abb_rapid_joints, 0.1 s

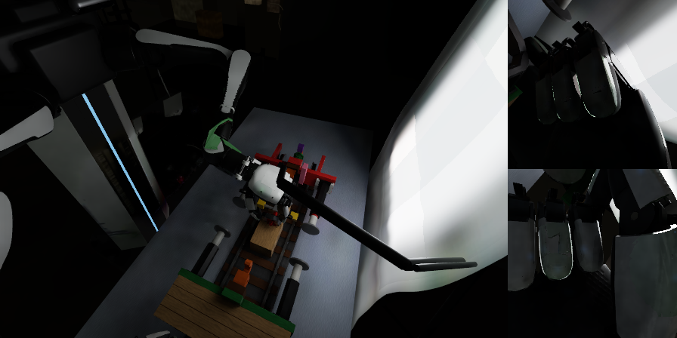R joints -99 -62 105 7 74 46, 436 -329 108, -7 100 0, -97 -6 23, 0, tips 39 81 64, 39 56 67, 23 74 8, 39 72 -5, 53 72 -17. L joints 20 -92 63 94 72 -41, 494 15 115, 28 -50 -82, 96 18 22, 47, tips 28 -109 74, 30 -36 77, 20 -74 9, 32 -73 -5, 47 -73 -20. Camera 619 -317 679, -32 60 -73, 88 47 0
T_ROB_R: MoveAbsJ [-99.3,-61.8,104.7,6.6,74.3,46.2], vmax, fine, tool0;
T_ROB_R: g_MoveTo 0.0;
T_ROB_R: Set_thumb [38.8,80.9,63.6];
T_ROB_R: Set_index [38.6,56.5,67.0];
T_ROB_R: Set_middle [23.4,73.7,8.3];
T_ROB_R: Set_ring [38.7,71.8,-4.9];
T_ROB_R: Set_little [52.8,72.4,-16.6];
T_ROB_L: MoveAbsJ [20.2,-92.1,62.5,94.1,72.4,-40.7], vmax, fine, tool0;
T_ROB_L: g_MoveTo 47.0;
T_ROB_L: Set_thumb [27.8,-108.7,74.1];
T_ROB_L: Set_index [30.2,-35.6,76.7];
T_ROB_L: Set_middle [19.5,-73.9,8.9];
T_ROB_L: Set_ring [32.0,-72.9,-4.8];
T_ROB_L: Set_little [47.4,-72.7,-19.8];

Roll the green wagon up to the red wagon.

T_ROB_R: Set_thumb [38.8,80.8,63.5];
T_ROB_R: Set_middle [23.3,73.7,8.2];
T_ROB_R: Set_ring [38.6,71.8,-5.0];
T_ROB_R: Set_little [52.8,72.4,-16.7];
T_ROB_L: MoveAbsJ [17.6,-98.6,66.9,91.2,77.0,-29.6], vmax, fine, tool0;
T_ROB_L: g_MoveTo 0.0;
T_ROB_L: Set_index [30.2,-35.5,76.7];
T_ROB_L: Set_little [47.3,-72.7,-19.9];
